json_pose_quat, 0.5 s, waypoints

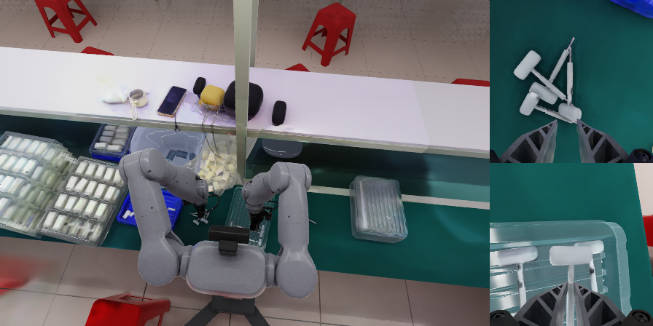R 230 -93 50, -44 -12 -89, -88 22 41, 4. L 305 177 76, 0 0 -100, 97 23 0, 16. Camera -106 -47 1334, 48 3 -88, 10 -100 1
{"right": {"position": [0.230, -0.093, 0.050], "rotation": [0.214, 0.617, -0.751, -0.098], "gripper": 0.004}, "left": {"position": [0.305, 0.177, 0.076], "rotation": [0.000, 0.621, 0.784, 0.002], "gripper": 0.016}}

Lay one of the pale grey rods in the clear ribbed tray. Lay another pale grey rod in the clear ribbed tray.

{"right": {"position": [0.230, -0.092, 0.030], "rotation": [0.216, 0.620, -0.748, -0.098], "gripper": 0.000}, "left": {"position": [0.304, 0.188, 0.076], "rotation": [0.000, 0.278, 0.961, 0.004]}}
